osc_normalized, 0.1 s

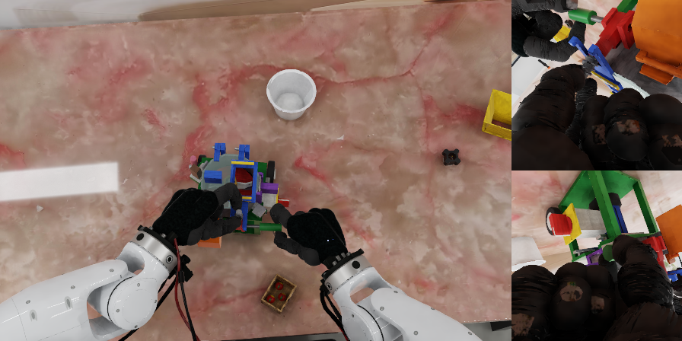R 367 -79 135, 21 84 -50, -97 13 -20, 11, tips 18 -133 194, 12 -158 193, 8 -122 129, 21 -120 123, 32 -118 111. L 380 -22 196, -7 -96 -28, 100 -5 -8, 7, tips 1 132 184, -4 156 186, -1 122 126, 9 123 120, 18 125 100. Camera 79 -20 1214, 34 -3 -94, -9 -100 0

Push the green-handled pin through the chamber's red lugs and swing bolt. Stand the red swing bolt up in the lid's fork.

[0.000, 0.000, 0.000, 0.000, 0.000, 0.000, 0.95, 0.000, 0.000, 0.000, 0.000, 0.000, 0.000, 0.000, 0.000, 0.000, 0.000, 0.000, 0.000, 0.000, 0.000, 0.000, 0.007, 0.006, -0.003, 0.001, -0.003, 0.006, 1.00, 0.000, 0.000, 0.000, 0.000, 0.000, 0.000, 0.000, 0.000, 0.000, 0.000, 0.000, 0.000, 0.000, 0.000, 0.000]
